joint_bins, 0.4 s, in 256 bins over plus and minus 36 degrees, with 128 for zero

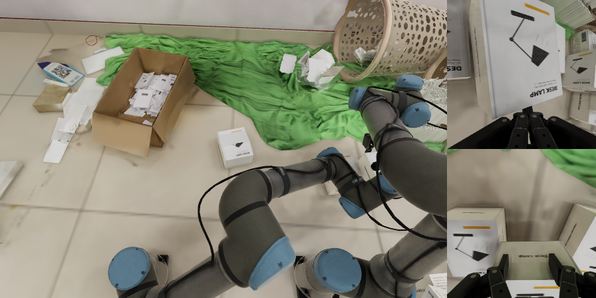R joints -105 -107 -98 -82 85 -21, 445 -581 143, -27 -3 -96, 12 -99 -1, 61. L joints -155 -140 -61 -33 88 -70, 275 -600 148, 25 -54 -80, 0 -83 56, 0. Camera -105 25 1048, 53 1 -85, 1 -100 0

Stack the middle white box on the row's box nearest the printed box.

128 130 131 123 128 128 176 128 130 130 124 128 128 0
